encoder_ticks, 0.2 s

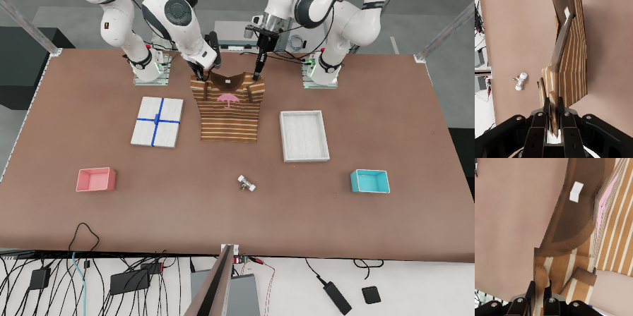R joints 90 -10 -37 -122 6 103 -50, 250 -138 316, -28 -1 -96, 94 20 -28, 13. L joints -46 -27 -17 -152 29 154 14, 264 99 314, 52 -26 -81, -82 11 -56, 13. Camera 872 33 1034, -31 -1 -95, -2 100 0
3070,1933,1631,665,2119,3223,1485,13,1526,1743,1853,313,2378,3795,2206,13

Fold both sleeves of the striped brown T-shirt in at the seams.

3068,1929,1631,671,2105,3220,1500,0,1528,1728,1850,308,2399,3796,2183,0
